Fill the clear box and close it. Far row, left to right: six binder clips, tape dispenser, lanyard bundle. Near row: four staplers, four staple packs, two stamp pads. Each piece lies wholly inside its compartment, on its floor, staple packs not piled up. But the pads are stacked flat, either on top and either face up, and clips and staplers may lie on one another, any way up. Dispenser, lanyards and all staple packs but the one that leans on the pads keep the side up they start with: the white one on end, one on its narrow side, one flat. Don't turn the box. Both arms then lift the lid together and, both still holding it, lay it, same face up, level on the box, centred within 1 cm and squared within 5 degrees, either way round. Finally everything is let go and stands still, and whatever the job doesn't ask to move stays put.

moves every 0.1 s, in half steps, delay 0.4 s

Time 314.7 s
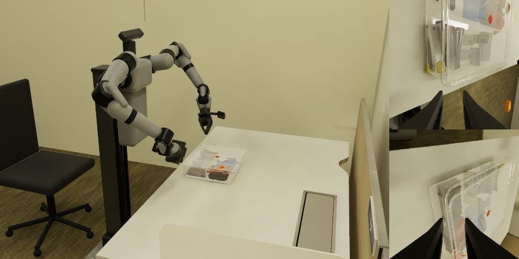C520 R486685659527568568531427561023e415597615 L515685742502567425480427434021e472586814

R490508489 L503508520506498500500
R493506492 L504506516
R493504494 L502504512
R497504497 L502502506
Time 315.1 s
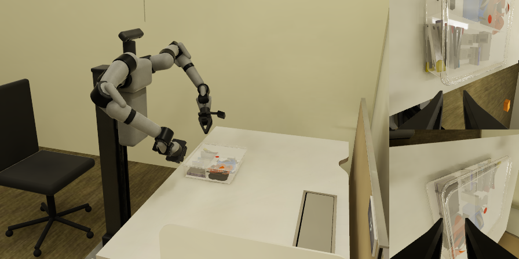C520 R486684659527568568531427561023e414597614 L514684742501566425481427435021e472586814

L501502504
hold
hold
hold
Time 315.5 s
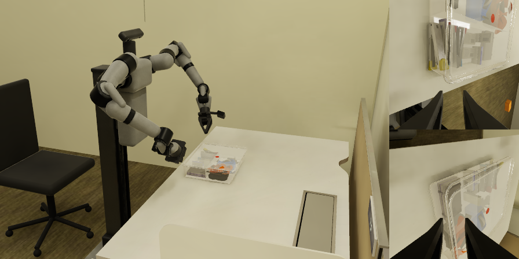C520 R485685658527569567532428561023e413597614 L514685743501568426481428433021e472585814

hold
hold
hold
hold
